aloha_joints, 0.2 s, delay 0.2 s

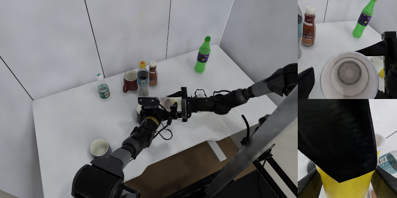R joints 51 91 -32 -1 -33 -44, 263 10 182, 59 72 -36, 72 -27 64, 59. L joints -48 71 -27 1 -19 -20, 244 44 223, 62 -69 -37, -61 -72 33, 92. Camera -176 293 921, 54 -24 -81, -40 -92 0
[-0.843, 1.246, -0.473, 0.014, -0.332, -0.342, 0.92, 0.897, 1.590, -0.562, -0.020, -0.570, -0.764, 0.60]

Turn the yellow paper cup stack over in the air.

[-0.847, 1.143, -0.432, -0.004, -0.273, -0.333, 0.93, 0.897, 1.590, -0.562, -0.020, -0.570, -0.764, 0.57]
